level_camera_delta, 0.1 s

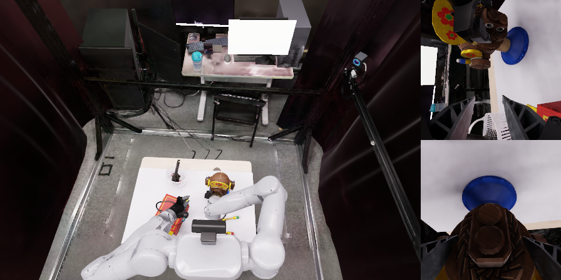R 35 1356 493, 9 78 62, -98 -5 20, 77. L -140 1309 445, 50 46 73, -10 87 -48, 32. Camera 1518, -1 84 54, 100 1 0

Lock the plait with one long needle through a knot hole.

R500500500500500500501 L500500500500500500501
